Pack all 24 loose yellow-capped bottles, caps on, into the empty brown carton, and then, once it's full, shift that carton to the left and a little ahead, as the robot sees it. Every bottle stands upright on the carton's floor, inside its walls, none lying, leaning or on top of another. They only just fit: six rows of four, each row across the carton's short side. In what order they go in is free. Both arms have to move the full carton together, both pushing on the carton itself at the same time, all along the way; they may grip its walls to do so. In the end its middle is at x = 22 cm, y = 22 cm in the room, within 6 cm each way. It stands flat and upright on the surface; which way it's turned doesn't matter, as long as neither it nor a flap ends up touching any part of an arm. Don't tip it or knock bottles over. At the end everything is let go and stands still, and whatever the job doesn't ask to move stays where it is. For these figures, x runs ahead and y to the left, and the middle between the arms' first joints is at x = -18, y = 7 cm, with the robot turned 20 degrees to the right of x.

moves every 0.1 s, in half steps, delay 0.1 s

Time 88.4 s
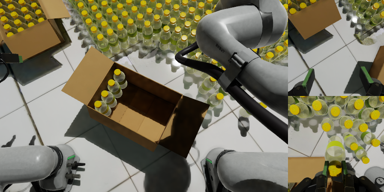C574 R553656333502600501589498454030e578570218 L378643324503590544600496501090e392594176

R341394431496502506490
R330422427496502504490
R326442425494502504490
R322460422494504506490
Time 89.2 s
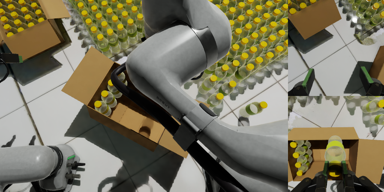C574 R506640311503600505589499454030e575571212 L378643324503590544600496501090e392594176

R314482426490502507490
R321480430490502507490
R331480437490502505490
R350482450490502505490
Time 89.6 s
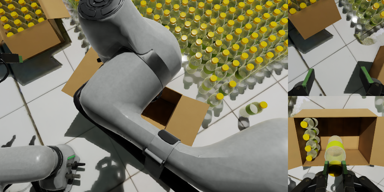C574 R479641297502600504589500454030e571570220 L378643324503590544600496501090e392594176

R364486457490502505490
R386490468490502505490
R401494475490502503490
R425498484492502504490
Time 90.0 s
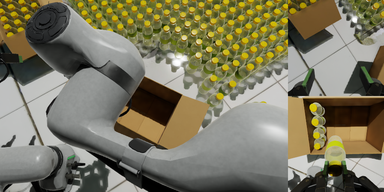C574 R464642291502600503589499454030e567570229 L378643324503590544600496501090e392594176

R440500491492504506490
R458496496492504506490
R468490500494502506490
R474484501496502506490
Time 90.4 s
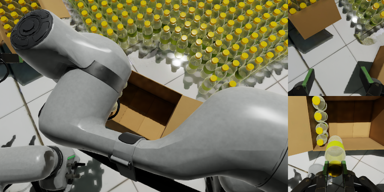C574 R460644289502600501589498454030e566570235 L378643324503590544600496501090e392594176

R476482501496502506490
R476482499498502506490
R476482499
R478482499
R478482499
R478482499
R478482499
R478482499
R478482499
